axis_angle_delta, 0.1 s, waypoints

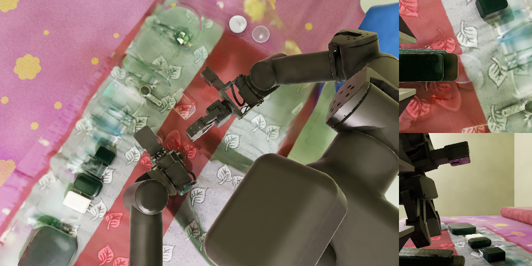R 286 -108 186, 26 97 0, 0 0 -100, 68. L 306 -4 109, 25 -6 -97, -26 -97 -1, 57. Camera 155 28 1224, 11 -15 -98, -80 -60 0

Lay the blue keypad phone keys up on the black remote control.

right position: 0.0 0.1 0.0; rotation: -0.62 -0.59 0.52 0.5; gripper: 6.9
left position: -2.8 0.7 3.8; rotation: -0.89 0.43 -0.18 0.6; gripper: 5.8
